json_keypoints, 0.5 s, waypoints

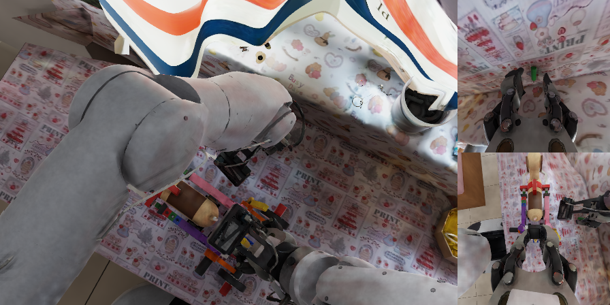R 263 71 187, 10 72 -68, 99 -15 -1, 21. L 483 108 30, 17 -5 -98, 34 94 0, 36. Camera 202 52 1030, 20 11 -97, 46 -89 0
{"right": {"points": [251.0, -16.3, 269.3, 242.5, 73.7, 187.6, 283.6, 67.5, 187.1]}, "left": {"points": [463.3, 115.0, 148.2, 492.5, 134.7, 30.2, 473.8, 82.2, 29.9]}}

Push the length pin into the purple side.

{"right": {"points": [251.0, -16.5, 269.1, 253.2, 72.0, 187.4, 272.9, 69.0, 187.2]}, "left": {"points": [465.7, 114.2, 132.6, 495.1, 134.2, 14.6, 475.9, 81.2, 14.3]}}
